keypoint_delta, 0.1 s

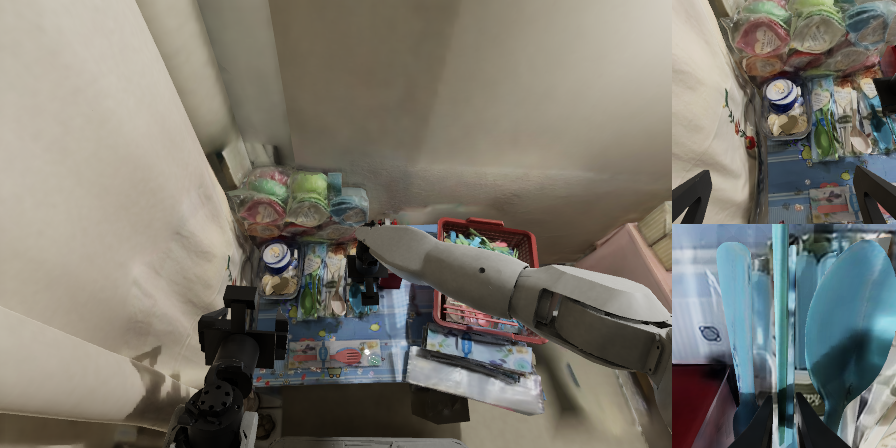R 66 854 394, 1 100 -1, -100 1 -1, 14. L -156 560 197, -4 58 82, 99 12 -3, 88. Base. Camera 889, -2 83 56, 100 2 0

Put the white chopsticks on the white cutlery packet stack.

R498497499494501500503500501 L500500500
